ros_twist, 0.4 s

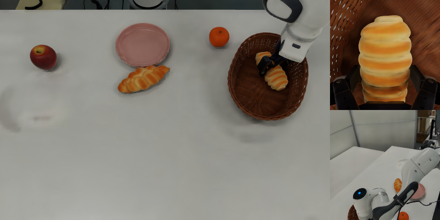R 488 485 23, 1 1 -100, 39 -92 0, 78. Camera 997 120 751, -42 0 -91, -6 100 3

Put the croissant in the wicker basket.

twist: {linear: {x: 0.010, y: -0.070, z: 0.116}, angular: {x: -0.01, y: 0.00, z: -0.36}}
gripper: {position: 0.078}
